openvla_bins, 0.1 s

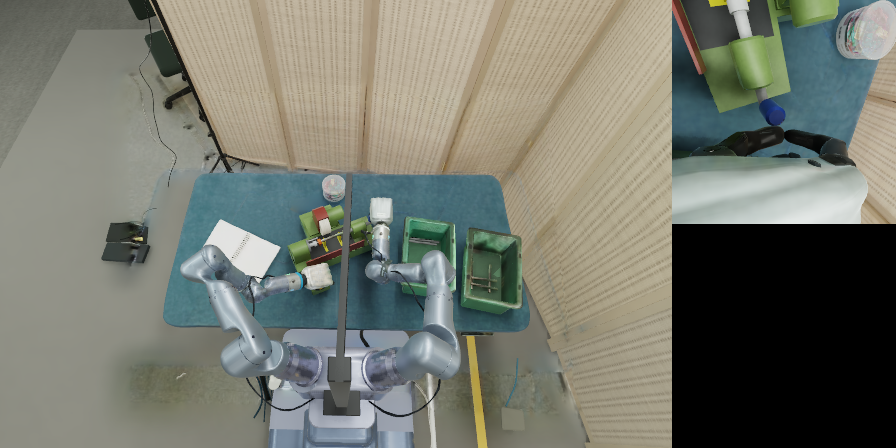R 149 -45 1415, -4 15 99, -18 -97 14, 0, tips 2 108 95, -19 116 128, -26 79 87, -42 75 79, -59 69 78. L -59 223 1374, -4 43 90, 99 -10 9, 17, tips 1 94 113, 21 114 143, 30 69 105, 44 68 91, 58 62 77. Camera 1407, -2 -48 -88

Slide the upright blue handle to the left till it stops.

121 131 127 128 128 128 0 128 128 128 128 128 128 128 128 128 128 128 128 128 128 128 133 123 131 128 128 128 0 128 128 128 128 128 128 128 128 128 128 128 128 128 128 128
